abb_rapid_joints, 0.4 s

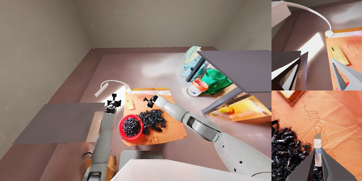R joints -40 -24 67 55 -14 -40 37, 626 -96 59, 11 25 -96, 87 -49 -3, 17. L joints -5 8 0 -98 -1 39 -1, 607 289 224, 81 9 -58, 1 -99 -15, 89. Torso joints -345. Base. Camera 160 60 938, 64 1 -77, 0 -100 0
T_ROB_R: MoveAbsJ [-40.0,-23.7,67.4,55.3,-14.0,-40.4,36.5], vmax, fine, tool0;
T_ROB_R: g_MoveTo 17.3;
T_ROB_L: MoveAbsJ [-4.9,7.8,0.4,-97.9,-0.6,39.2,-0.8], vmax, fine, tool0;
T_ROB_L: g_MoveTo 89.3;
Set_torso [-345.0];
Set_base [0.0,0.0,0.0];

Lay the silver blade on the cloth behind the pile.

T_ROB_R: MoveAbsJ [-39.7,-19.4,66.3,47.8,-14.5,-39.1,34.4], vmax, fine, tool0;
T_ROB_R: g_MoveTo 0.0;
